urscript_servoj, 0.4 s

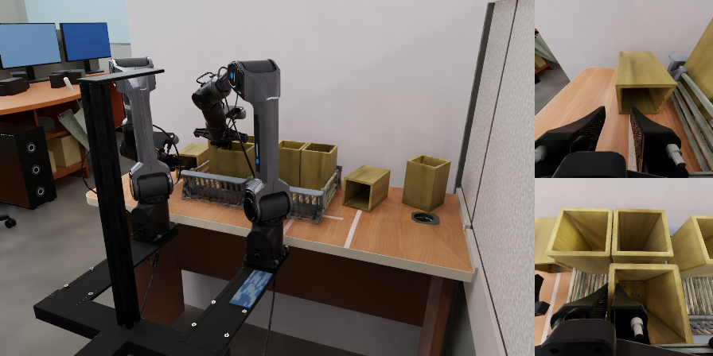R joints 54 95 -67 -34 51 73, 293 95 140, 53 1 -85, 1 -100 -1, 7. L joints 50 100 -23 52 -48 -16, 312 317 60, 87 10 -48, 11 -99 0, 38. Camera -770 -462 515, 87 35 -36, 37 -93 0
servoj([0.9450, 1.6649, -1.1722, -0.5871, 0.8948, 1.2708]) # right
rq_move(236) # right
servoj([0.8762, 1.7443, -0.4046, 0.9077, -0.8362, -0.2768]) # left
rq_move(158) # left

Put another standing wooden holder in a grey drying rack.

servoj([0.9346, 1.6704, -1.1522, -0.5905, 0.8779, 1.2793]) # right
rq_move(255) # right
